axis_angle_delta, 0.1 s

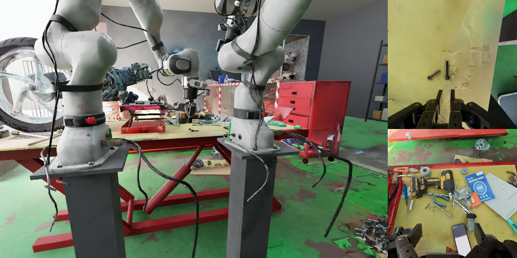R 349 -352 384, 46 1 -89, -1 -100 -2, 90. L 282 -116 62, 2 2 -100, -100 -6 -2, 17. Camera -685 87 233, 95 -22 -22, -23 -97 0

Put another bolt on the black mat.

left position: 0.3 -0.8 -1.4; rotation: -0.68 0.68 0.27 1.5; gripper: 1.8
